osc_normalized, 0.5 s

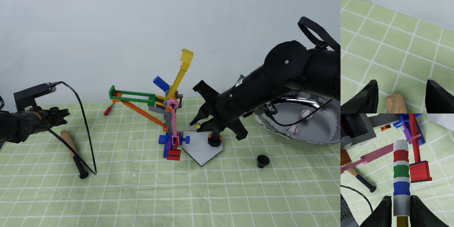R 335 -31 191, 23 58 -78, -47 -63 -61, 13. L 471 408 99, 74 18 -65, 32 -94 10, 39. Camera 13 14 547, 71 4 -70, 0 -100 -7

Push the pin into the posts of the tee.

[0.131, -0.089, 0.019, 0.170, 0.298, -0.410, 1.00, 0.228, -0.101, -0.082, 0.179, -0.192, -0.484, 0.21]
